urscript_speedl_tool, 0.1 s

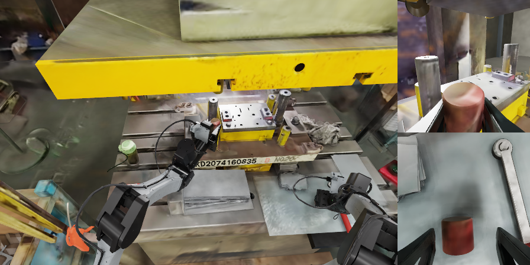R 499 822 368, 12 89 45, 96 1 -27, 64. L 56 595 573, 54 -19 82, 83 1 -55, 36. Camera 870, -1 74 67, 100 1 0

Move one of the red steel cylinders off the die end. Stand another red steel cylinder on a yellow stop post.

speedl(in_tool([0.008, 0.006, 0.005, 0.00, -0.77, -0.02]), a=5) # right
rq_move(88) # right
speedl(in_tool([-0.044, 0.001, 0.001, 0.00, -0.14, 0.04]), a=5) # left
rq_move(255) # left
